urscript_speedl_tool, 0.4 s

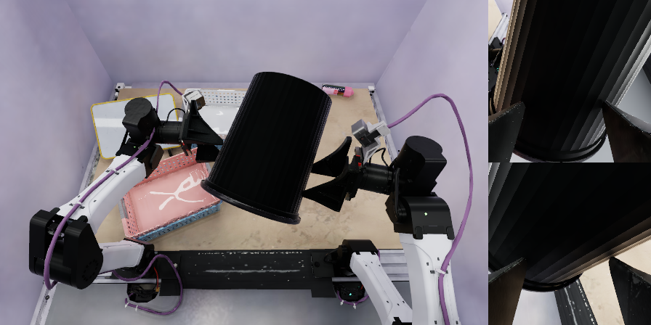R 149 516 245, -96 9 28, 29 46 84, 93. L -54 522 325, 100 -1 -7, -2 -99 -12, 89. Camera 857, 0 87 48, 100 0 0

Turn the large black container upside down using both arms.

speedl(in_tool([-0.024, 0.003, -0.002, 0.07, -0.12, -0.20]), a=5) # right
rq_move(2) # right
speedl(in_tool([0.004, 0.007, 0.002, -0.06, 0.01, 0.23]), a=5) # left
rq_move(13) # left
